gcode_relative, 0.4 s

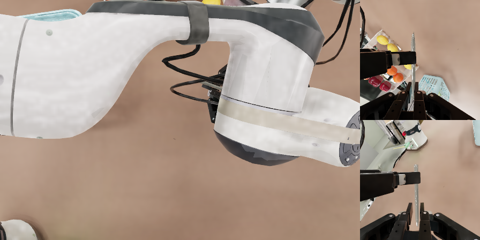R 359 -13 218, -59 47 -66, 81 38 -45, 17. L 345 37 253, 56 53 -64, -83 33 -45, 10. Camera 7 -2 851, 39 14 -91, 8 -99 -12

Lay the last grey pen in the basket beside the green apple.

T1 G91 G1 X21.4 Y-53.4 Z16.9 A-7.5 B-3.8 C-3.3 S28.6
T2 G91 G1 X5.8 Y66.9 Z21.3 A-6.7 B0.8 C7.0 S0.2
